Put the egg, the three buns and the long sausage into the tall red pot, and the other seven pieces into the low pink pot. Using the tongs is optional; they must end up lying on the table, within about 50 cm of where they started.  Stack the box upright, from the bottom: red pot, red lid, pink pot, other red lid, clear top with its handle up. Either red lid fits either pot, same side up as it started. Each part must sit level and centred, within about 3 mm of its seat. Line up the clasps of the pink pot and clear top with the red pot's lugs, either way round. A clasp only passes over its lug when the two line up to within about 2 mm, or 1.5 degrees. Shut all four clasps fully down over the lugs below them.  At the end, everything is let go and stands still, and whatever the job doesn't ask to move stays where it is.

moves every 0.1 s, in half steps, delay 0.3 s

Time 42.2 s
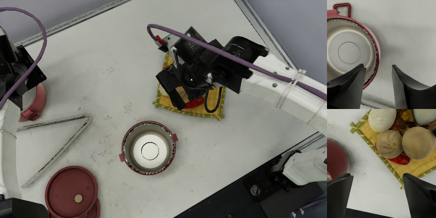C575 R517663307471593522579510561076 L405671321463576554583501556039

R536510542497542480500
R535510537497536480500
R536510531496532482500
R533510527496530482500
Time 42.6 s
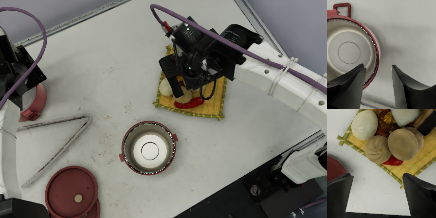C575 R519664313479595525589508546076 L405671321463576554583501556039

R532510529498530483500
R532510529499530481500
R533510527499528481500
R532508524498526483500
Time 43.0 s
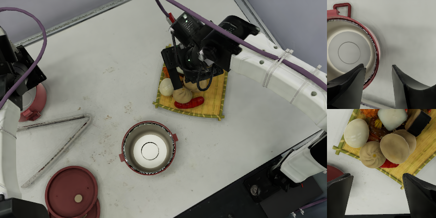C575 R520665317484595525593506536076 L405671321463576554583501556039

R532508520500520484500
R531508514500516484500
R527508513499512486500
R527508513499512486500
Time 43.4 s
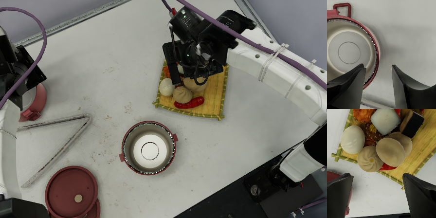C575 R521665319488596525596505528076 L405671321463576554583501556039

R526508512499512486500
R524506511500510487500
R518504505500506491500
R511500501
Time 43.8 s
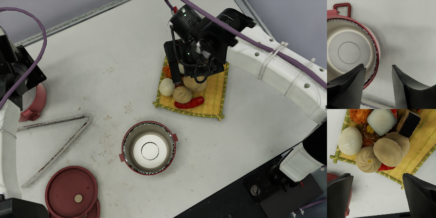C575 R522665320490596525597503525076 L405671321463576554583501556039

R504498500
hold
hold
hold
